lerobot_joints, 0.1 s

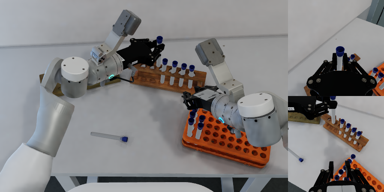R joints 60 51 -60 -120 104 42 -49, 487 -88 206, 68 34 -65, 45 -89 0, 25. L joints -45 18 30 -80 -23 34 -30, 623 -8 228, 62 -74 -26, -77 -64 0, 12. Camera 24 7 878, 56 3 -83, 1 -100 -3
{"right_j1.pos": 59.6, "right_j2.pos": 50.5, "right_j3.pos": -60.2, "right_j4.pos": -119.9, "right_j5.pos": 104.4, "right_j6.pos": 42.5, "right_j7.pos": -48.9, "right_grip.pos": 35, "left_j1.pos": -44.8, "left_j2.pos": 17.7, "left_j3.pos": 29.6, "left_j4.pos": -80.4, "left_j5.pos": -23.3, "left_j6.pos": 33.9, "left_j7.pos": -30.0, "left_grip.pos": 16}

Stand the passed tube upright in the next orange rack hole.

{"right_j1.pos": 64.1, "right_j2.pos": 46.1, "right_j3.pos": -58.9, "right_j4.pos": -117.7, "right_j5.pos": 110.3, "right_j6.pos": 45.0, "right_j7.pos": -54.4, "right_grip.pos": 35, "left_j1.pos": -42.0, "left_j2.pos": 20.4, "left_j3.pos": 30.0, "left_j4.pos": -84.9, "left_j5.pos": -24.4, "left_j6.pos": 32.9, "left_j7.pos": -33.6, "left_grip.pos": 0}
